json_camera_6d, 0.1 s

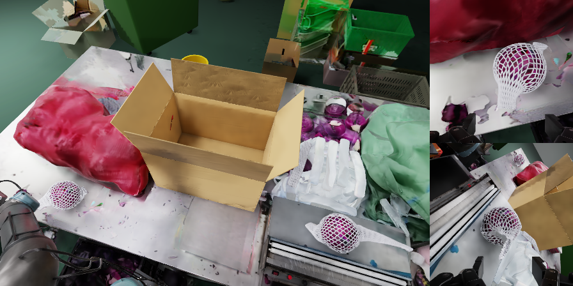R 628 321 660, -67 -5 74, -17 -96 -22, 65. L -766 261 919, -2 11 99, 84 55 -4, 87. Camera 1093, 0 -58 -82
{"right": {"position": [0.628, 0.321, 0.660], "rotation": [-0.721, 0.276, -0.635, -0.169, -0.960, -0.225], "gripper": 0.065}, "left": {"position": [-0.766, 0.261, 0.919], "rotation": [0.547, -0.830, 0.108, 0.837, 0.546, -0.043], "gripper": 0.087}}

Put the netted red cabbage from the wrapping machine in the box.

{"right": {"position": [0.592, 0.319, 0.706], "rotation": [-0.713, 0.279, -0.643, -0.168, -0.959, -0.230], "gripper": 0.065}, "left": {"position": [-0.765, 0.262, 0.965], "rotation": [0.598, -0.797, 0.087, 0.802, 0.592, -0.080], "gripper": 0.087}}
